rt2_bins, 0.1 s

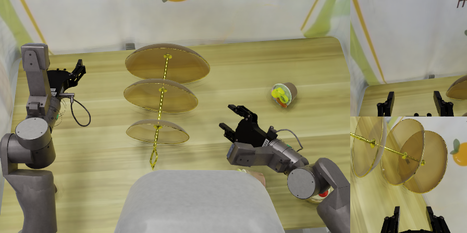R 480 -150 112, 80 56 -24, 51 -40 76, 47. L 577 241 242, 95 -12 -28, -12 -99 2, 70. Camera -79 27 1047, 52 -4 -85, -7 -100 0

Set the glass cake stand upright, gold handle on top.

0 128 131 129 120 121 137 90 128 128 128 128 128 128 0
